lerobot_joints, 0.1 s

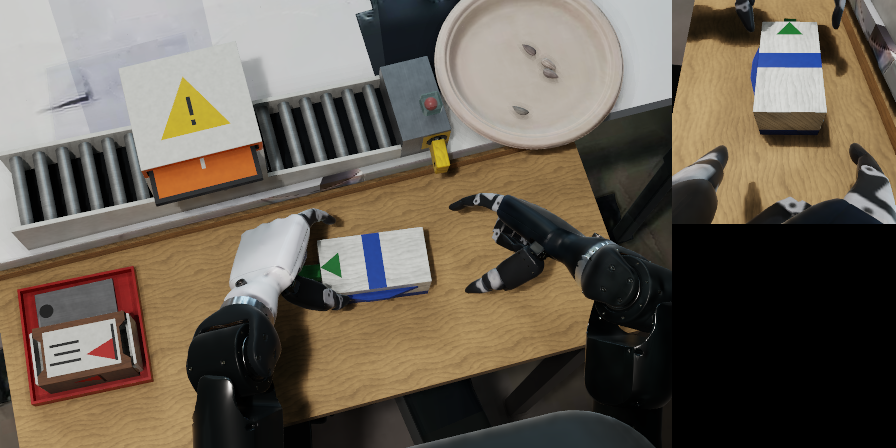R joints -23 -1 -21 -3 -58 13 63, 437 -117 11, 1 77 -64, 100 -2 -1, 81, tips -20 64 178, -19 161 184, -23 86 125, -40 84 125, -57 84 117. L joints -25 -5 -5 0 67 11 -51, 448 18 5, -1 -74 -68, 100 -2 1, 81, tips 21 76 170, 20 173 173, 26 105 118, 46 107 114, 62 108 107. Camera 123 74 1121, 31 -5 -95, -17 -99 0
{"right_j1.pos": -23.4, "right_j2.pos": -0.5, "right_j3.pos": -21.3, "right_j4.pos": -3.1, "right_j5.pos": -57.5, "right_j6.pos": 13.3, "right_j7.pos": 63.0, "right_grip.pos": 90, "right_thumb_x.pos": -20.2, "right_thumb_y.pos": 63.8, "right_thumb_z.pos": 178.2, "right_index_x.pos": -18.8, "right_index_y.pos": 160.6, "right_index_z.pos": 184.3, "right_middle_x.pos": -22.5, "right_middle_y.pos": 86.5, "right_middle_z.pos": 124.8, "right_ring_x.pos": -39.6, "right_ring_y.pos": 83.6, "right_ring_z.pos": 124.8, "right_little_x.pos": -57.4, "right_little_y.pos": 84.0, "right_little_z.pos": 116.7, "left_j1.pos": -24.5, "left_j2.pos": -5.3, "left_j3.pos": -5.1, "left_j4.pos": 0.1, "left_j5.pos": 67.0, "left_j6.pos": 10.7, "left_j7.pos": -50.6, "left_grip.pos": 86, "left_thumb_x.pos": 20.7, "left_thumb_y.pos": 75.8, "left_thumb_z.pos": 169.9, "left_index_x.pos": 20.2, "left_index_y.pos": 172.9, "left_index_z.pos": 172.8, "left_middle_x.pos": 25.9, "left_middle_y.pos": 104.8, "left_middle_z.pos": 118.4, "left_ring_x.pos": 46.4, "left_ring_y.pos": 106.9, "left_ring_z.pos": 113.9, "left_little_x.pos": 61.7, "left_little_y.pos": 108.2, "left_little_z.pos": 107.4}

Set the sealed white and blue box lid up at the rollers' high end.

{"right_j1.pos": -23.4, "right_j2.pos": -0.5, "right_j3.pos": -21.3, "right_j4.pos": -3.1, "right_j5.pos": -57.6, "right_j6.pos": 13.3, "right_j7.pos": 63.1, "right_grip.pos": 96, "right_thumb_x.pos": -20.1, "right_thumb_y.pos": 63.9, "right_thumb_z.pos": 178.2, "right_index_x.pos": -18.8, "right_index_y.pos": 160.5, "right_index_z.pos": 184.4, "right_middle_x.pos": -22.5, "right_middle_y.pos": 86.5, "right_middle_z.pos": 124.8, "right_ring_x.pos": -39.6, "right_ring_y.pos": 83.6, "right_ring_z.pos": 124.8, "right_little_x.pos": -57.4, "right_little_y.pos": 84.0, "right_little_z.pos": 116.7, "left_j1.pos": -24.5, "left_j2.pos": -7.7, "left_j3.pos": -9.0, "left_j4.pos": 2.1, "left_j5.pos": 72.3, "left_j6.pos": 12.4, "left_j7.pos": -49.3, "left_grip.pos": 91, "left_thumb_x.pos": 20.7, "left_thumb_y.pos": 76.0, "left_thumb_z.pos": 170.0, "left_index_x.pos": 20.2, "left_index_y.pos": 172.6, "left_index_z.pos": 172.9, "left_middle_x.pos": 25.9, "left_middle_y.pos": 104.8, "left_middle_z.pos": 118.4, "left_ring_x.pos": 46.4, "left_ring_y.pos": 106.9, "left_ring_z.pos": 113.9, "left_little_x.pos": 61.7, "left_little_y.pos": 108.2, "left_little_z.pos": 107.4}
